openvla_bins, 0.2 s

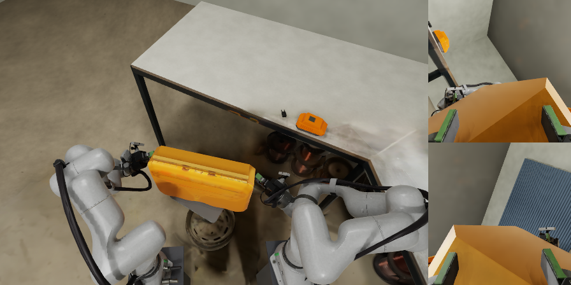R 184 147 1207, -75 -65 -13, -18 1 98, 90. L -271 58 1280, 87 -34 -36, -43 -16 -89, 91. Camera 2120, -2 -55 -83

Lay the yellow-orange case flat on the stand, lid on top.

121 125 131 124 127 129 255 138 128 128 125 127 128 255
